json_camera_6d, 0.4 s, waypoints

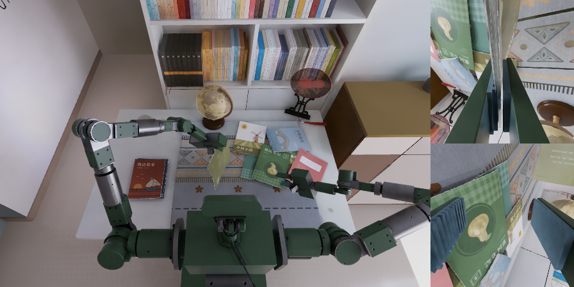R 320 173 1191, -71 -8 70, -46 -71 -53, 57. L 24 24 1188, 49 32 81, -86 3 51, 3. Camera 1191, -1 -56 -83
{"right": {"position": [0.320, 0.173, 1.191], "rotation": [-0.541, 0.699, -0.467, -0.457, -0.711, -0.534], "gripper": 0.057}, "left": {"position": [0.024, 0.024, 1.188], "rotation": [-0.141, 0.945, -0.294, -0.860, 0.030, 0.510], "gripper": 0.003}}

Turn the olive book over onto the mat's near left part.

{"right": {"position": [0.320, 0.173, 1.191], "rotation": [-0.541, 0.699, -0.467, -0.457, -0.711, -0.535], "gripper": 0.055}, "left": {"position": [-0.062, 0.013, 1.173], "rotation": [-0.100, 0.985, -0.139, -0.995, -0.097, 0.031], "gripper": 0.000}}
